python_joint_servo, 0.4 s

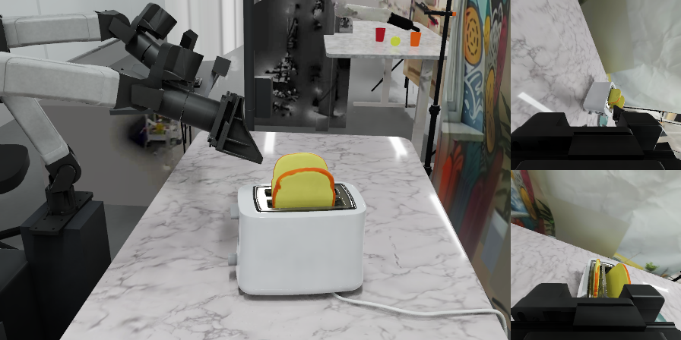R joints 40 109 94 -9 31 -2, 471 51 227, 93 10 -35, 19 -95 25, 30. L joints 30 68 69 -44 39 -45, 307 249 271, 81 -26 -53, 40 -40 82, 30. Camera 557 -775 561, -9 91 -40, 99 10 0
right.servo_j([0.690, 1.895, 1.634, -0.162, 0.545, -0.038])
right.gripper.move(0.030)
left.servo_j([0.517, 1.180, 1.197, -0.766, 0.682, -0.782])
left.gripper.move(0.030)

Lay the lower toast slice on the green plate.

right.servo_j([0.684, 1.912, 1.642, -0.167, 0.549, -0.033])
right.gripper.move(0.031)
